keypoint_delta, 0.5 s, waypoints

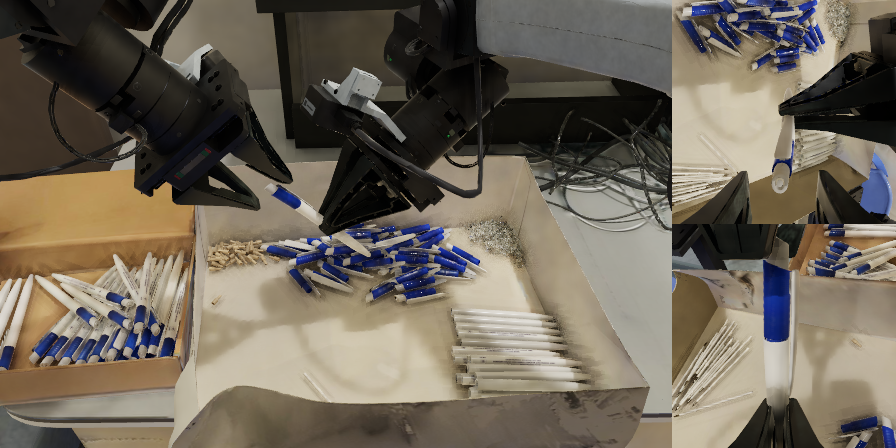R -16 351 397, -74 55 -38, -39 11 91, 8. L -72 294 378, 58 80 17, 79 -60 14, 35. Camera 492, -2 67 74, 100 3 0

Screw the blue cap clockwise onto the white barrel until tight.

R500500500497501507503499492 L500499501490507499516488505
